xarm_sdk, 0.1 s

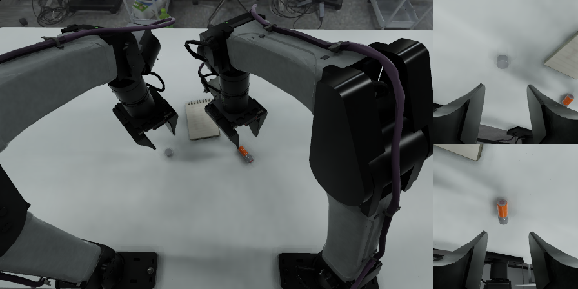R 293 -63 63, -11 -8 -99, 57 -82 0, 53. L 287 139 73, 2 1 -100, 64 -77 1, 52. Camera 56 -1 555, 40 1 -92, 1 -100 -1
right.set_servo_cartesian([292.5, -63.0, 63.1, 179.9, 8.1, 34.6])
right.set_gripper_position(514)
left.set_servo_cartesian([287.0, 138.7, 72.7, 179.5, -1.3, 40.0])
left.set_gripper_position(513)

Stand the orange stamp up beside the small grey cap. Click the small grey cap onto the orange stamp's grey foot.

right.set_servo_cartesian([291.3, -60.9, 65.8, 180.1, 9.0, 35.3])
right.set_gripper_position(507)
left.set_servo_cartesian([279.1, 136.6, 69.7, 180.8, 0.4, 40.5])
left.set_gripper_position(504)
